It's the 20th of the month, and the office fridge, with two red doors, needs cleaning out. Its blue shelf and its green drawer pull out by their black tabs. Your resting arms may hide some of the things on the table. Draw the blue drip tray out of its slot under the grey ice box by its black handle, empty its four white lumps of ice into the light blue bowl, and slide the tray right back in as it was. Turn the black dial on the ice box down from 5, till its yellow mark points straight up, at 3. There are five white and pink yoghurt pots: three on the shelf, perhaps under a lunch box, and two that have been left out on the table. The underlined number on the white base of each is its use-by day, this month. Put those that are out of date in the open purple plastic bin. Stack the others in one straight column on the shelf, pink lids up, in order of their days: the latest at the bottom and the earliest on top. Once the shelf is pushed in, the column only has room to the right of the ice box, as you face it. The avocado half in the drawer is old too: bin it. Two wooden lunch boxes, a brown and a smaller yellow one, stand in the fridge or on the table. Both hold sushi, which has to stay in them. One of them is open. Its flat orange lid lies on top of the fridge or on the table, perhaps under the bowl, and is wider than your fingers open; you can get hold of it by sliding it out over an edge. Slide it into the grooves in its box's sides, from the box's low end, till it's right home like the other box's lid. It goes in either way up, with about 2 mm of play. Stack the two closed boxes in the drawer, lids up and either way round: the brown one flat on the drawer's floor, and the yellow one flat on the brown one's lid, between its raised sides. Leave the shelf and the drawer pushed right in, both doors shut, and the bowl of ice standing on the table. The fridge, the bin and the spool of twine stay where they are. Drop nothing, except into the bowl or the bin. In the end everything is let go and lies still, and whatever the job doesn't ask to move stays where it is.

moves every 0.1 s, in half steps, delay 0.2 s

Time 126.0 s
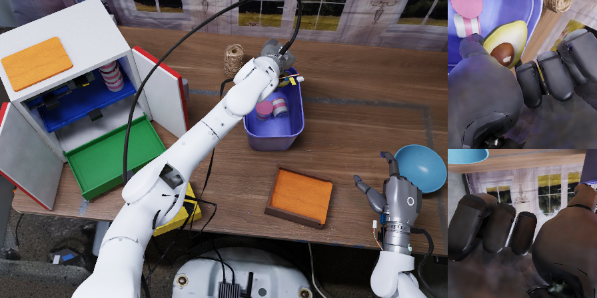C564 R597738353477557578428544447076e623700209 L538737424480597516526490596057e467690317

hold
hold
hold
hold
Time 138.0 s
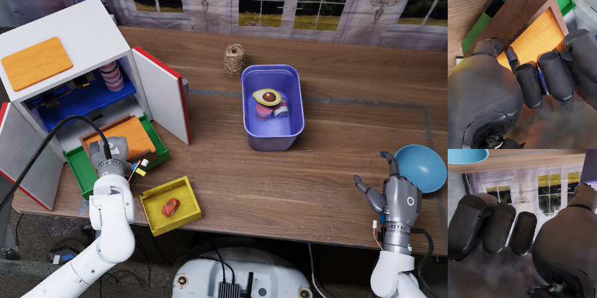C564 R597738353477557578428544447076e623700209 L438741360493599510444488582005e403700247

L487508513
L489508511
L489508511
L489506511
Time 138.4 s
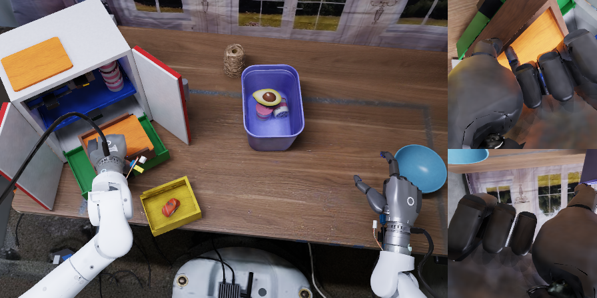C564 R597738353477557578428544447076e623700209 L436743362493599510444488582005e403701248

L493504507
L496502502
hold
hold
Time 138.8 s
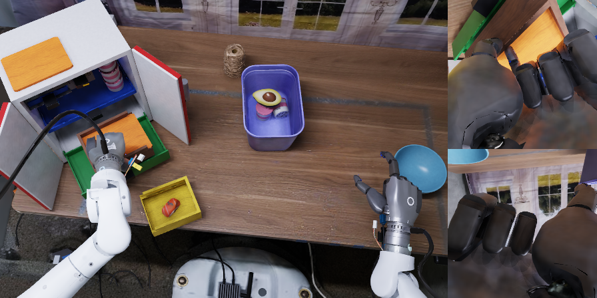C564 R597738353477557578428544447076e623700209 L435743364493599510444488582005e404701248

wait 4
L497502506504500502497
L493504511508500503497
L495520507
L498536500
L498542500
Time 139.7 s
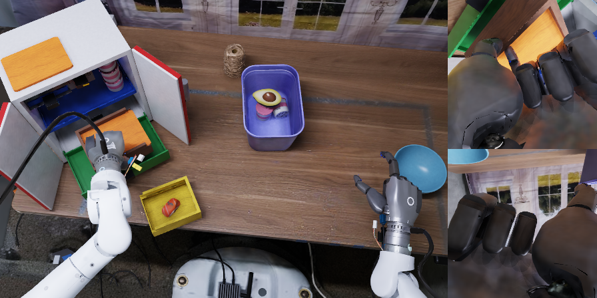C564 R597738353477557578428544447076e623700209 L434744366491599514444483581005e405702247

L498542500
L498530500
L498524500
L498522502
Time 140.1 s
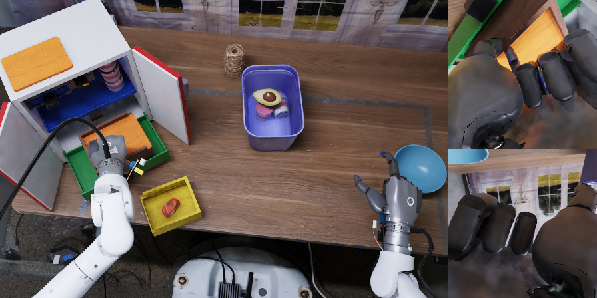C564 R597738353477557578428544447076e623700209 L434751366491599514444484581005e407705246

L498520502
L500518502
L500514502
L500514500
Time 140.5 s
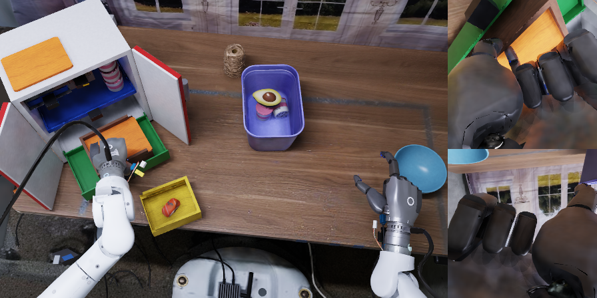C564 R597738353477557578428544447076e623700209 L433755367491599514444484581005e408706246

L500512500
L500504498500500500514
L500498498500500500510
L502496498500500500505
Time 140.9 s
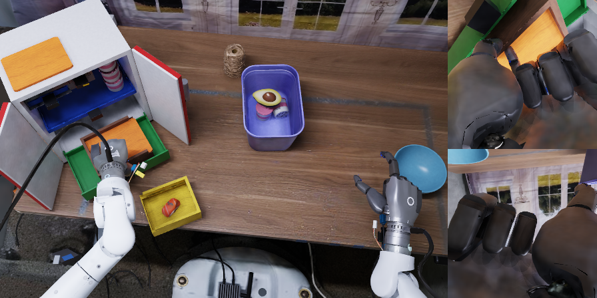C564 R597738353477557578428544447076e623700209 L433757367491599514444484581006e408706245

hold
L502504496
L502506496
L502506496
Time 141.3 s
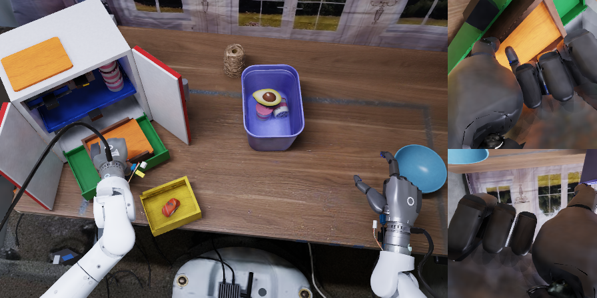C564 R597738353477557578428544447076e623700209 L433756367491599514444483581011e408706245

L500504496
L500504498
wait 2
L502472496
L503440494
L490402505505496491500
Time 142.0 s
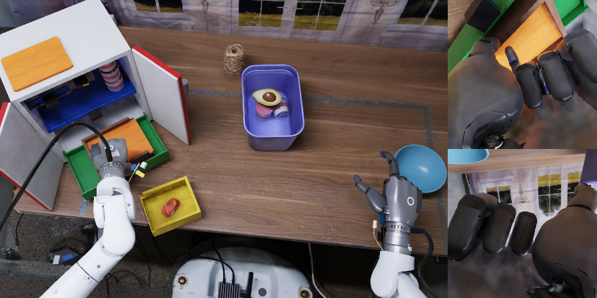C564 R597738353477557578428544447076e623701209 L433755366491599512443485581011e407705246

L477390512506492483500
L466378519506490481500
L464374520508490481500
L462370522510488481505
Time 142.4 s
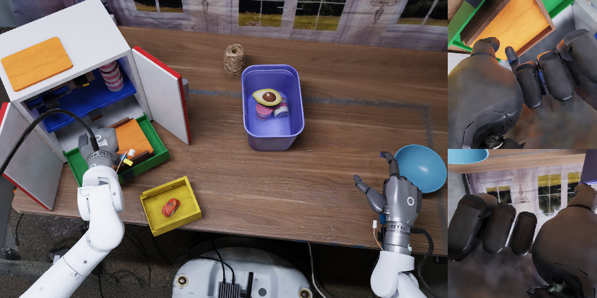C564 R597738353477557578428544447076e623701209 L431736367501599513439490578011e404701248

L462372522508488481505
L462374524508488481505
L462374524510488481500
L458380526508488479500
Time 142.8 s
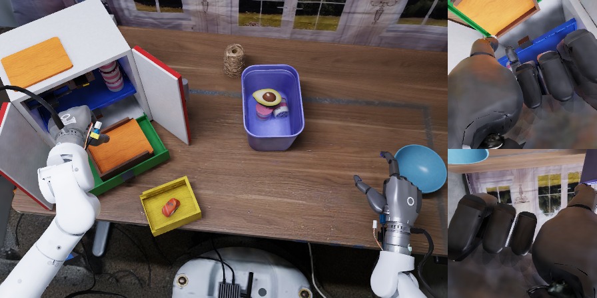C564 R597738353477557578428544447076e623701209 L424713370514598517432497573016e401696252

L457386528508488479500e474444541
L453394535508486477505e474436541
L447402537506484479505
L444420548504482476506
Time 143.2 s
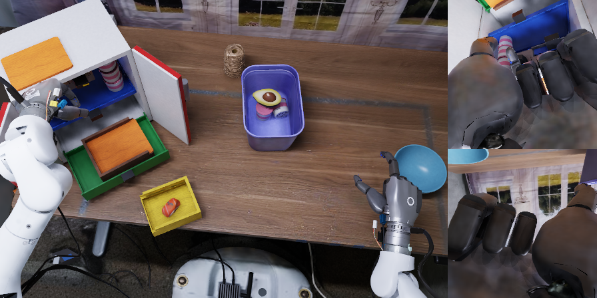C564 R597738353477557578428544447076e623701209 L417692375528593521427507568019e398689261

L443430556503482474505
L448460559502484476508e496458543
L450482559500486480506e498464536
L447494557498484480500
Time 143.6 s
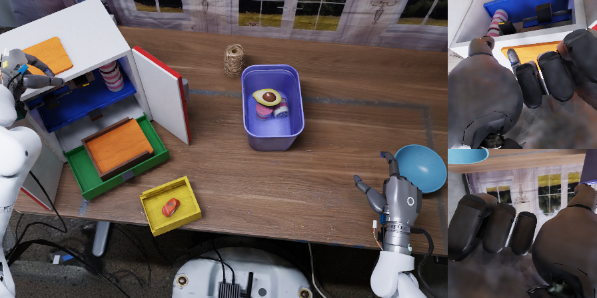C564 R597738353477557578428544447076e623701209 L407679385542587527422520560027e396680270

L467496537499490488500
L467498535501492488507
L458504546500490484507
L451506551500486482500
